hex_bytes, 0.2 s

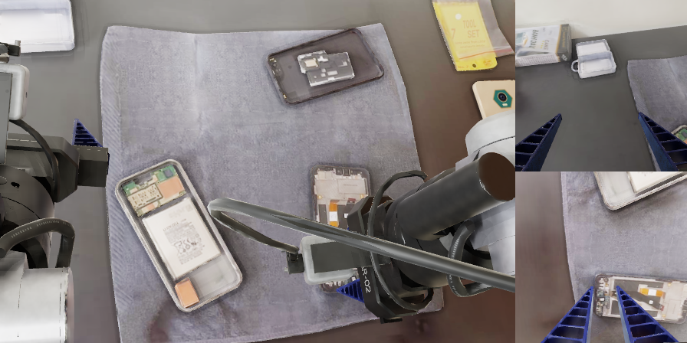R 266 661 153, -19 98 -3, -17 0 99, 32. L -83 608 275, -3 58 81, 100 1 3, 103. Camera 705, 23 90 36, 97 -25 0

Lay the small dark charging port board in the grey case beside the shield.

7587F08027E27E6871B1B800800800800800800000
